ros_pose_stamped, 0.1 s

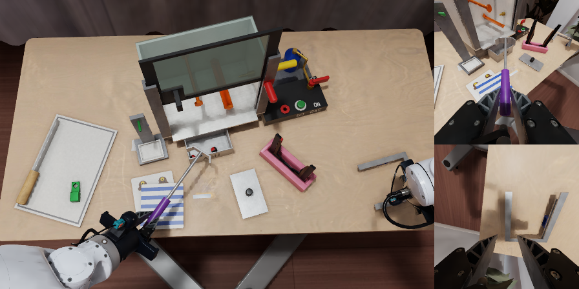R 330 -464 77, 6 -25 -96, 97 23 0, 36. L 305 144 112, 52 -47 -71, -60 -80 9, 18. Camera 174 7 990, 32 -2 -95, -5 -100 0
right_pose: {position: {x: 0.3296, y: -0.4642, z: 0.0774}, orientation: {x: 0.615, y: 0.778, z: -0.081, w: 0.105}}
right_gripper: {position: 0.0363}
left_pose: {position: {x: 0.3053, y: 0.1436, z: 0.1124}, orientation: {x: 0.882, y: -0.277, z: 0.347, w: 0.159}}
left_gripper: {position: 0.0178}

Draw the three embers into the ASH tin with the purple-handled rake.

right_pose: {position: {x: 0.3297, y: -0.4643, z: 0.0774}, orientation: {x: 0.615, y: 0.778, z: -0.081, w: 0.105}}
right_gripper: {position: 0.0360}
left_pose: {position: {x: 0.3103, y: 0.2122, z: 0.0982}, orientation: {x: 0.865, y: -0.310, z: 0.357, w: 0.166}}
left_gripper: {position: 0.0000}
